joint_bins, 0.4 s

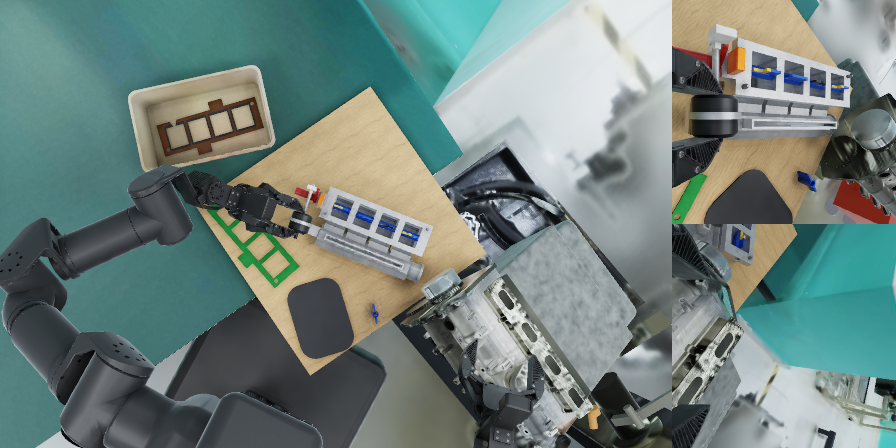R joints 25 -11 -32 -156 -2 71 41, 374 -336 271, 80 19 -57, 25 -97 2, 108. L joints -7 57 -27 -116 15 28 -50, 373 148 138, 15 -69 -71, -98 -20 -1, 42. Camera 356 33 1532, 4 3 -100, 50 -87 0

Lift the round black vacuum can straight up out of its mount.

128 128 128 128 128 128 128 255 135 130 132 121 131 132 136 73
